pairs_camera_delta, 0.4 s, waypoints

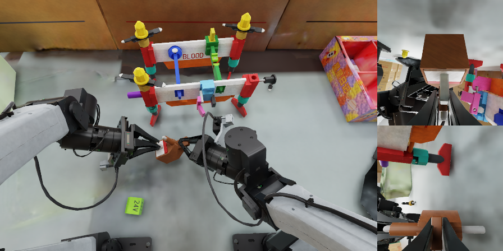R -11 46 495, -75 -28 60, 47 42 78, 10. L -87 49 471, 85 16 51, -19 -79 58, 13. Camera 553, 0 -43 -90

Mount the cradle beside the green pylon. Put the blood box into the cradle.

R: position x=+3 y=+0 z=+2 rotation rx=-1.0 ry=+0.9 rz=+0.2 grip=-10 | L: position x=-13 y=-14 z=-25 rotation rx=+1.0 ry=-0.2 rz=+0.2
